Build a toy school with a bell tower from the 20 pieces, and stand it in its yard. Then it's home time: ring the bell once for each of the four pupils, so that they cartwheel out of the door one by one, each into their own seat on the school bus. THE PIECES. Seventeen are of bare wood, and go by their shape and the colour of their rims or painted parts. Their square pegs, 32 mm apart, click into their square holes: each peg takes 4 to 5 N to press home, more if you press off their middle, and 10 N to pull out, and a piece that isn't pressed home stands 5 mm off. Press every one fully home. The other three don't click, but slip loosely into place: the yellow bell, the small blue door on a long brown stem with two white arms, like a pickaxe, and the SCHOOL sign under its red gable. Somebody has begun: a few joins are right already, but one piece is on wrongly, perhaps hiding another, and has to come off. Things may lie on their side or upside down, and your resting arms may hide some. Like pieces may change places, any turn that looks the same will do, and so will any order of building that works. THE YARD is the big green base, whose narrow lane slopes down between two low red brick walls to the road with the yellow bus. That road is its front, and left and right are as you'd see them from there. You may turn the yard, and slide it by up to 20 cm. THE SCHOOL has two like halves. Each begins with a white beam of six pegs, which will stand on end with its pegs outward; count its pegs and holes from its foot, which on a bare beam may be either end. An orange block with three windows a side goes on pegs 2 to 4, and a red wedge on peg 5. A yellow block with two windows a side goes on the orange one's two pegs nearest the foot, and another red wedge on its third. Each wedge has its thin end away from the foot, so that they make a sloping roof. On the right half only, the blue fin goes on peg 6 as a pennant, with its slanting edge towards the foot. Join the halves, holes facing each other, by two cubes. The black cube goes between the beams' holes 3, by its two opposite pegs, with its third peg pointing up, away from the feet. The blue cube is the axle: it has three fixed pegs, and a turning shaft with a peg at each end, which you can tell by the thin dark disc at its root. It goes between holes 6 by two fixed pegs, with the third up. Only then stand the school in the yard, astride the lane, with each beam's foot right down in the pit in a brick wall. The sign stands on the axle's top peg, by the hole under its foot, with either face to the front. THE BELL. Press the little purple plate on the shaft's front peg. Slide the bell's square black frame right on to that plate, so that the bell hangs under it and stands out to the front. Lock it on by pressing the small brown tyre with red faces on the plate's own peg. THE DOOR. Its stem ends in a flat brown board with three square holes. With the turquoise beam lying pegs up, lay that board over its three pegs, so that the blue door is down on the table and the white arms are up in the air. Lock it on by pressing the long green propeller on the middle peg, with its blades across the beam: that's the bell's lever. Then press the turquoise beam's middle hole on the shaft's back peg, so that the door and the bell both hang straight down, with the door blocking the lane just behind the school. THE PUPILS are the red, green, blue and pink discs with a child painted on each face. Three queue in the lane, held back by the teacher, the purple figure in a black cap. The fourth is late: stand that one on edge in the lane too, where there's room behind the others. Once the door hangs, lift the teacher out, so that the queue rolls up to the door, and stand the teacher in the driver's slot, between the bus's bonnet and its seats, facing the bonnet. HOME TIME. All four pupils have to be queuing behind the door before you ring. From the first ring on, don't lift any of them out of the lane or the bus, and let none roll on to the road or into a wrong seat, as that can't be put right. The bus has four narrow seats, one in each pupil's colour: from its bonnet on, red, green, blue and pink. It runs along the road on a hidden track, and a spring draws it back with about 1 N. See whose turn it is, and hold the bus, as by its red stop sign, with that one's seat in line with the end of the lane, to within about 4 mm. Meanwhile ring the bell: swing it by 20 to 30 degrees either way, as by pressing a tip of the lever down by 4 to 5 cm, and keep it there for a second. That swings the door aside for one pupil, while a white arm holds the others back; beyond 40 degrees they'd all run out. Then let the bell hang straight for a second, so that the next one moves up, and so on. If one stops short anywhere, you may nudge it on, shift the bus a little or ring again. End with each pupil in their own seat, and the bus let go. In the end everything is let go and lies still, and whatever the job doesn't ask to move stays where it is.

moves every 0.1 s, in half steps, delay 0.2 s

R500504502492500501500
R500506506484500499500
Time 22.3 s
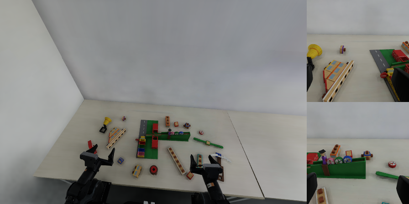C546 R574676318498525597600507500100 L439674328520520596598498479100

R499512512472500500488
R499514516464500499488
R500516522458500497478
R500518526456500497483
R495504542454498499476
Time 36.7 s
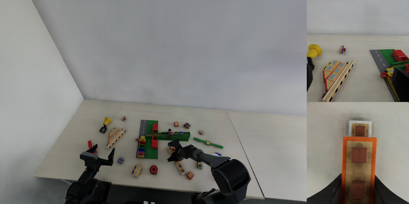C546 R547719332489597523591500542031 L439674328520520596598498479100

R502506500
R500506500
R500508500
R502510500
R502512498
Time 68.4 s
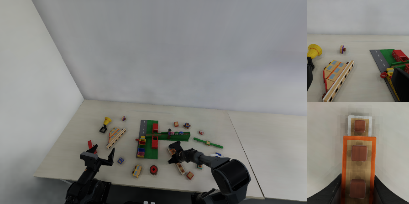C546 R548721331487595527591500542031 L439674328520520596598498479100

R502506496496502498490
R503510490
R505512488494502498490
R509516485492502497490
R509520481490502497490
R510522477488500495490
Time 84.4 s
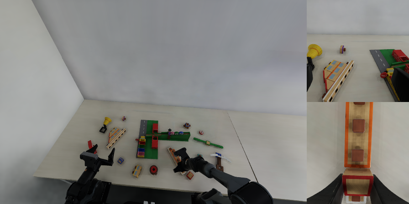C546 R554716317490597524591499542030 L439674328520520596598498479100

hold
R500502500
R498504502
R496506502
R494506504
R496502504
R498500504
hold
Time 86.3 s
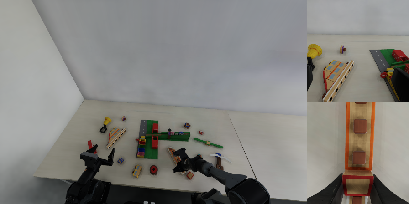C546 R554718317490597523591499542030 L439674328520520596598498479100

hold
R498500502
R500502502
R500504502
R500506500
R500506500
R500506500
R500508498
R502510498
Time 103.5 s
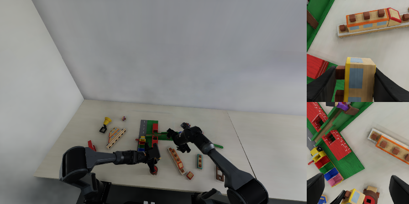C546 R537680338477595522566531431081 L516699325561572533523524405042

R478520500468538502500 L537494513536536493490
R482536495476528502500 L535496512538538495490
R483552493482516499500 L535496512540538495490
R489542489488506499500 L533496510540538493490
R493528490492502499500 L533494512542536493490
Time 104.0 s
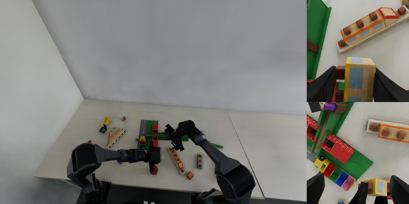C546 R532684341478597512546522414081 L520702327569565531498545411042

R497514488 L533490512541536491490
R499510488 L531490512541534491490
R499510488 L531486512543532489490
R499510488 L531482512543532489490
R499510488 L529478514545530487490
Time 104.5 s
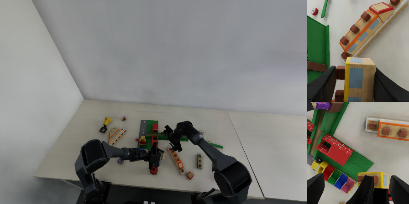C546 R532686341478597511545520413081 L524705329577557529479566428042

R501508492 L529476516545528487490
R502504494 L529472516547528487490
L529470516547526485490
L527466516547524485490
L525464516549522482490
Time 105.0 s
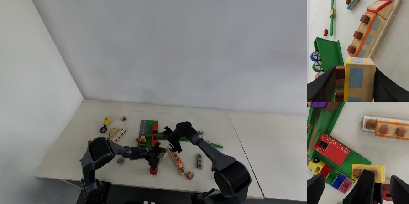C546 R532687340478597510545519413081 L527705332585545527471584454042

L523462516549522482490
L521462517547518485490
L519466513535514487490
L517466511533512488490
L515468513533512486490
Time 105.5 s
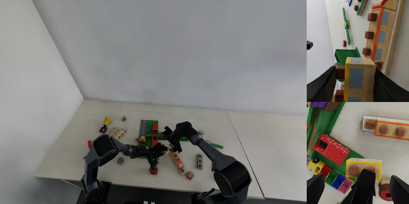C546 R532687340478597510545519413081 L530702335591531526472595484042

L515468511531510488490
L515470509529510488490
L515470509529508488490
L513472507521506488490
L510476505513504491490
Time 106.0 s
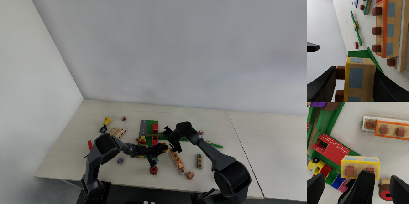C546 R532687340478597510545519413081 L531699337594523525476597502042

L510478503507502491490
L510480503506502494490
L510480503506502494490
L510480503506502494490
L506484502504502494490
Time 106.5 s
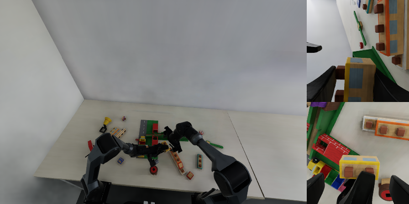C546 R532687340478597510545519413081 L531699337595521525477597507042

L504488500
L502494500
hold
hold
hold
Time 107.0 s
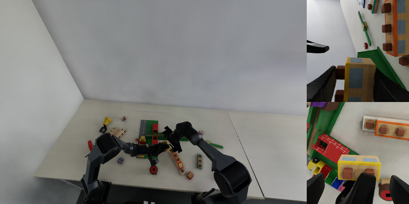C546 R532687340478597510545519413081 L532697337595518524480598508042

hold
R496510500
R494522498500500498500
R492528499
R490530505
R493520509
R493518511
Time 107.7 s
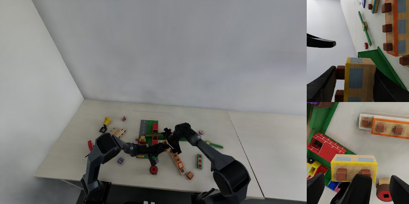C546 R531691338479598508546517413081 L532697337595518524480598508042

R495516510
R495518510
R495514508
R495516508
R495516508
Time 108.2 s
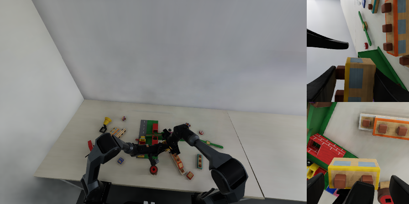C546 R530694339479598508546517413081 L532697337595518524480598508042

R497514508
R497510508502500500460
R496506506502500500460
R498504504502500500460
R498504504500500500460
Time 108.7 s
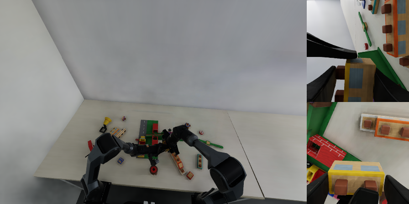C546 R529696340479597509545518413063 L532697337596518523480598509042

R500504502500500500460
R500504502500500500460
R500504502
R500504502
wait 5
L500498500500498500514
L500498500500498500514
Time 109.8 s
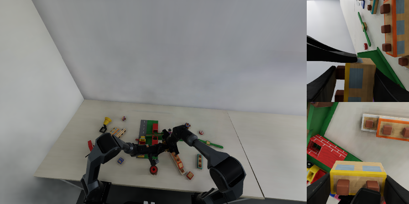C546 R529696340479597509545518413063 L532697337595518524479598508042

L500498500500500500512
R498494500 L502500496
R498492502 L502502494
R498494502 L502502494
R498494502 L502502496
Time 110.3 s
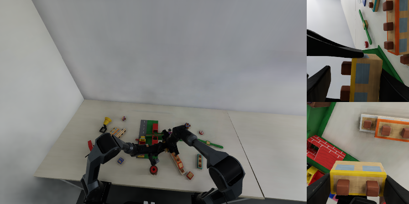C546 R529697340480598508545517413063 L532696338595517525480598508056

R498494502 L500502496
R498494502
R500494502
R500496500
R500496500
hold
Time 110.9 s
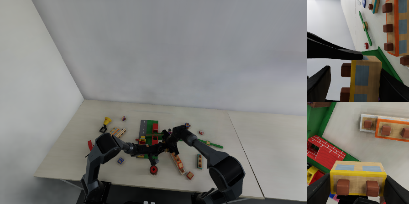C546 R529697340479597508545517413063 L532696337595517524480598508056

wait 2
L478498496
L457494489
L437480482502500498500
L428466477506500496500
L438464478506500494500
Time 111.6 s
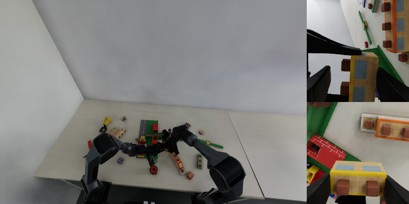C546 R529697340479597509545518413063 L527695336595518524479598508056

R508502495498500496490 L454450477509500491500
R515504491495502492490 L466436474513502487500
R523506488495502488490 L470426474515502485500
R541508479491504481490 L470424470515500485500
R552510470488504477490 L470430470515500485500
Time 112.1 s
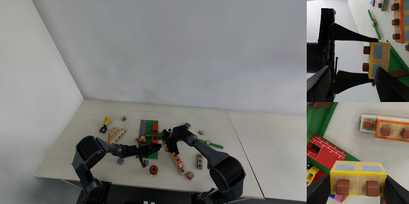C546 R530697340481598509544517412063 L518682332596509525487598515056

R548510471488502479490 L476450478511500489500
R548516475489502481490 L485474487506500494500
R547522479491504481490 L492492495
R545524481491504483490 L496502496
R541522483491504485490 L496504498
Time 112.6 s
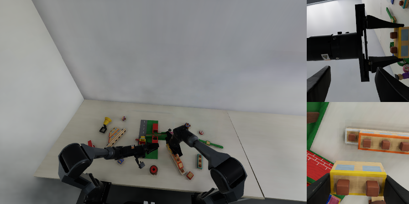C546 R538698337492600505544508411063 L514672328597501525493597523056

R531516488493502488490 L496504496
R525518490493502490490 L496504498
R522522492493502492490 L498502498
R520524495494502494490
R518526497496502494490
